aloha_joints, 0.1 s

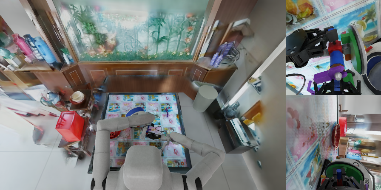R joints 61 51 -101 -90 -41 -27 -23, 385 -22 103, 17 95 -27, 3 27 96, 10. L joints -101 7 111 -77 19 -34 -57, 477 -44 137, 26 -9 -96, 35 94 1, 11. Camera -72 14 1237, 64 0 -77, 2 -100 1
[-1.757, 0.121, 1.933, -1.352, 0.324, -0.591, -1.003, 0.16, 1.062, 0.897, -1.757, -1.573, -0.722, -0.464, -0.408, 0.14]

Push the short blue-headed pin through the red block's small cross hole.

[-1.757, 0.121, 1.933, -1.352, 0.324, -0.591, -1.003, 0.00, 1.069, 0.885, -1.754, -1.546, -0.720, -0.479, -0.412, 0.00]
